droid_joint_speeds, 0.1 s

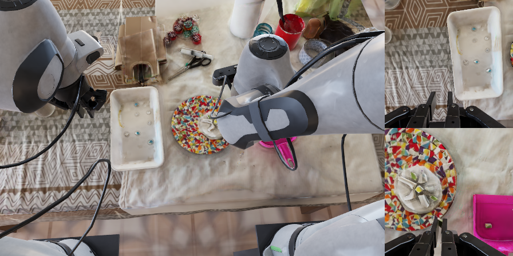R joints 20 -7 1 -162 0 156 6, 347 -169 85, 2 0 -100, 25 -97 1, 8. L joints -14 -29 1 -159 1 130 -12, 346 221 206, 0 1 -100, -5 -100 -1, 21. Camera -3 -2 863, 41 -5 -91, -6 -100 2

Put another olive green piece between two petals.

[0.05, 0.09, 0.13, 0.08, 0.00, 0.03, 0.73, 1.00, 0.00, 0.00, 0.00, 0.00, 0.00, 0.00, 0.00, 0.76]
